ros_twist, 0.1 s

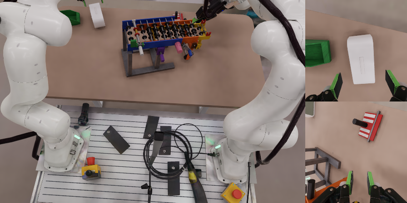R 632 -216 86, -7 65 -76, 39 -68 -62, 29. L 684 337 115, 0 0 -100, 34 -94 0, 84. Camera -258 -27 1010, 40 1 -92, 6 -100 1

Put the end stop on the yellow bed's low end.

right_twist: {linear: {x: 0.066, y: 0.074, z: 0.000}, angular: {x: -0.64, y: 0.45, z: -0.55}}
right_gripper: {position: 0.029}
left_twist: {linear: {x: 0.000, y: 0.000, z: 0.000}, angular: {x: 0.00, y: 0.00, z: 0.00}}
left_gripper: {position: 0.084}
